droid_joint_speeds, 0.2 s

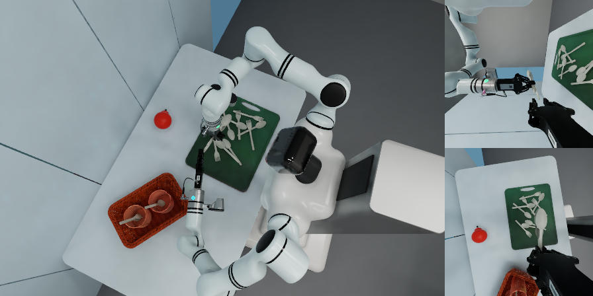R joints 83 83 -132 -84 -91 -93 -6, 308 -74 261, 1 0 -100, -98 20 -1, 9. L joints -21 -96 139 56 1 61 55, 327 4 254, 32 -95 1, 0 -1 -100, 28. Camera 138 242 1312, 11 -26 -96, -92 -39 0

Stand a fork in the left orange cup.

[0.00, 0.00, 0.00, 0.00, 0.00, 0.00, 0.00, 1.00, 0.00, -0.05, 0.01, 0.07, 0.01, -0.10, 0.03, 0.54]
